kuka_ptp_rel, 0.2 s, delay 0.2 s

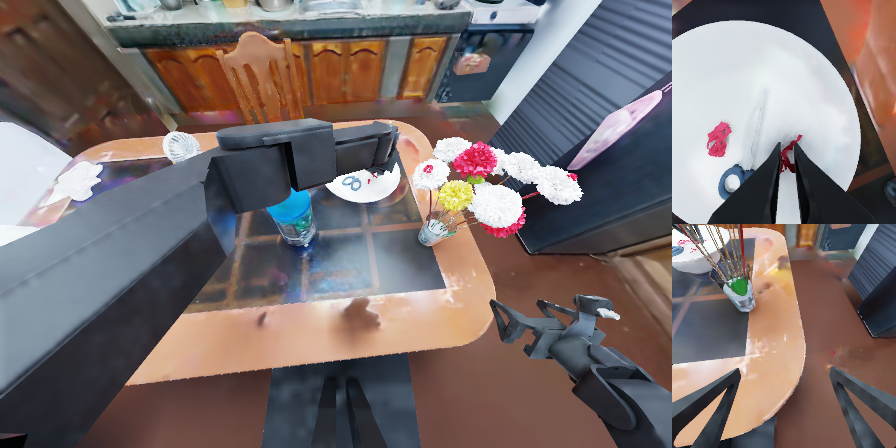R joints 53 15 -33 -127 -33 15 31, 270 -363 101, 79 0 -62, 0 -100 0, 99. L joints 66 6 -88 51 76 35 -60, 673 -99 84, 28 -11 -96, -39 -92 -1, 15. Torso joints 68. Base. Camera 216 27 533, 50 0 -87, 1 -100 0

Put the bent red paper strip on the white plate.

L: PTP_REL {A1 0.00, A2 0.00, A3 0.10, A4 0.00, A5 0.05, A6 0.00, A7 0.00}
L: GRIP(36.4)
